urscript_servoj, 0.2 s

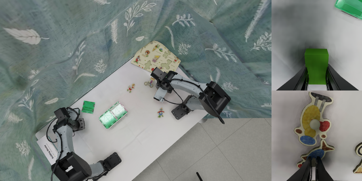R joints 15 80 36 -46 0 -104, 183 -261 19, -1 -1 -100, 87 48 -2, 9. L joints -1 104 59 -47 0 22, 295 304 18, -2 0 -100, -39 -92 0, 29. Camera 126 -4 1091, 13 -9 -99, -58 -82 0
servoj([0.2627, 1.4045, 0.6246, -0.8037, 0.0034, -1.8118]) # right
rq_move(230) # right
servoj([-0.0253, 1.8079, 1.0364, -0.8191, -0.0014, 0.3808]) # left
rq_move(179) # left

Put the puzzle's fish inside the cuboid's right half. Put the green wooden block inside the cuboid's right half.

servoj([0.2627, 1.3989, 0.6281, -0.8032, 0.0037, -1.8127]) # right
rq_move(247) # right
servoj([-0.0254, 1.7994, 1.0369, -0.8203, -0.0019, 0.3807]) # left
rq_move(195) # left
